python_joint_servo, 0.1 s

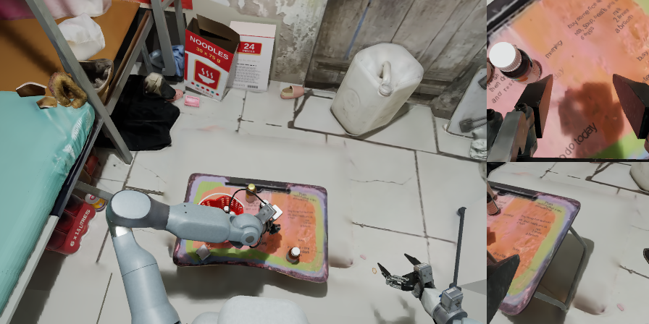R joints -133 50 110 121 53 -33 -51, 303 -457 289, 76 31 -57, 37 -93 -1, 101. L joints 142 63 -93 -114 -125 20 -41, 449 -77 153, 41 -38 -83, -69 -72 -1, 51. Camera 57 42 1304, 49 2 -87, 8 -100 2
right.servo_j([-2.329, 0.874, 1.919, 2.112, 0.918, -0.577, -0.893])
right.gripper.move(0.101)
left.servo_j([2.486, 1.091, -1.631, -1.998, -2.182, 0.356, -0.722])
left.gripper.move(0.051)

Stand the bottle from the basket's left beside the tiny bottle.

left.servo_j([2.492, 1.016, -1.598, -1.987, -2.100, 0.339, -0.656])
left.gripper.move(0.052)
